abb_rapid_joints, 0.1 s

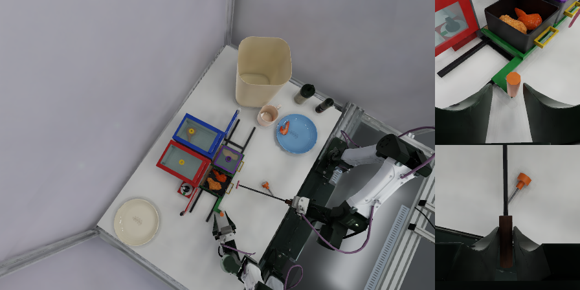R joints 90 91 63 -49 47 70, 99 2 112, 74 16 -66, 24 -97 3, 18. L joints 2 100 10 75 42 10, 318 210 50, 74 -64 -20, -65 -76 0, 44. Camera 405 95 986, 10 -15 -98, -84 -54 0
T_ROB_R: MoveAbsJ [90.4,91.2,63.5,-49.3,46.6,69.9], vmax, fine, tool0;
T_ROB_R: g_MoveTo 17.8;
T_ROB_L: MoveAbsJ [2.4,100.2,10.0,74.7,42.5,10.3], vmax, fine, tool0;
T_ROB_L: g_MoveTo 44.3;

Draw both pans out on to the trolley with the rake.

T_ROB_R: MoveAbsJ [89.2,79.6,51.2,-34.0,42.1,53.6], vmax, fine, tool0;
T_ROB_R: g_MoveTo 0.0;
T_ROB_L: MoveAbsJ [5.0,86.4,9.1,63.0,47.5,10.0], vmax, fine, tool0;
T_ROB_L: g_MoveTo 44.0;
